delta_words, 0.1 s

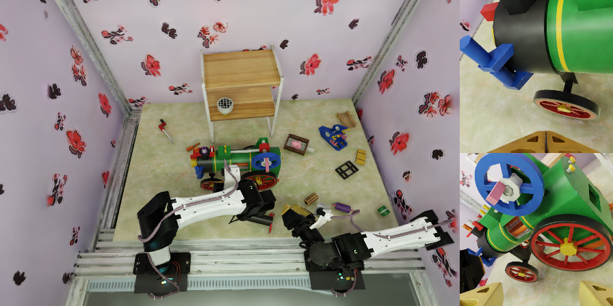R 180 772 265, -43 12 90, 67 71 23, 46. L -57 785 355, -46 54 70, 88 38 28, 0. Camera 961, -2 85 53, 100 2 0

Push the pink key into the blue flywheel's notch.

R right 0 open 1 L left 26 down 4 away 12 tipaway 5 ccw 2 tipleft 2
